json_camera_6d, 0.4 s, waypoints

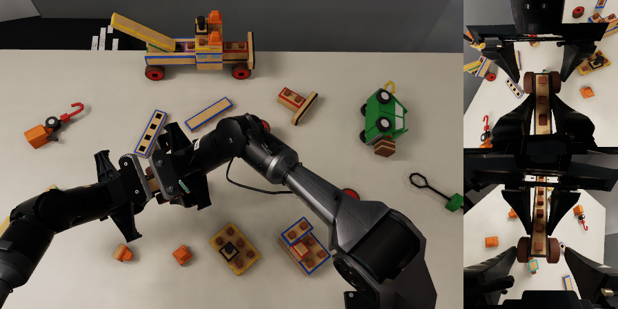R -124 43 762, -62 33 71, -39 -92 8, 88. L -166 65 750, 43 -9 90, 38 92 -9, 31. Camera 865, 1 -43 -90
{"right": {"position": [-0.124, 0.043, 0.762], "rotation": [-0.679, 0.225, -0.699, -0.390, -0.917, 0.084], "gripper": 0.088}, "left": {"position": [-0.166, 0.065, 0.750], "rotation": [0.818, -0.381, -0.431, 0.380, 0.920, -0.092], "gripper": 0.031}}

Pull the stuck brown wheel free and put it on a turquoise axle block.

{"right": {"position": [-0.084, 0.021, 0.762], "rotation": [-0.714, 0.098, -0.693, -0.265, -0.954, 0.138], "gripper": 0.090}, "left": {"position": [-0.166, 0.062, 0.746], "rotation": [0.809, -0.381, -0.447, 0.389, 0.918, -0.079], "gripper": 0.018}}
